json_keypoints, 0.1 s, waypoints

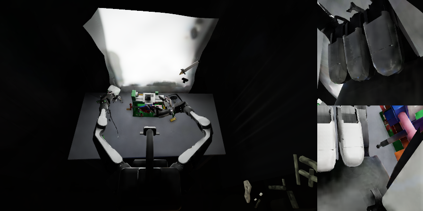R 500 -21 212, 80 60 -6, 58 -74 34, 89, tips 34 133 70, 39 17 79, 26 76 4, 40 74 -8, 53 73 -26. L 644 318 49, 3 -39 -92, 96 -23 13, 25, tips 36 -99 71, 36 -48 72, 20 -73 12, 33 -72 -2, 47 -71 -16. Camera -172 -18 1301, 51 -3 -86, -1 -100 2
{"right": {"points": [404.4, -92.5, 218.6, 468.9, 19.6, 193.1, 531.8, -61.0, 230.3], "thumb": [33.7, 133.2, 70.1], "index": [39.1, 16.8, 78.6], "middle": [26.1, 75.7, 4.2], "ring": [39.7, 73.7, -8.3], "little": [53.0, 73.2, -26.0]}, "left": {"points": [640.5, 365.1, 159.6, 665.4, 312.7, 52.3, 622.3, 323.2, 46.5], "thumb": [36.2, -98.9, 70.6], "index": [35.9, -47.6, 71.9], "middle": [19.9, -72.7, 11.9], "ring": [33.3, -71.8, -2.0], "little": [47.3, -71.2, -15.5]}}

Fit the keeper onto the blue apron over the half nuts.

{"right": {"points": [404.4, -92.5, 218.4, 467.1, 21.6, 191.8, 533.3, -62.8, 231.1], "thumb": [33.8, 132.6, 70.2], "index": [39.3, 17.5, 78.6], "middle": [26.0, 75.7, 4.2]}, "left": {"points": [640.6, 365.3, 155.9, 668.6, 309.7, 50.3, 619.7, 320.3, 43.7], "thumb": [36.4, -97.4, 70.2], "index": [35.9, -48.5, 71.6]}}
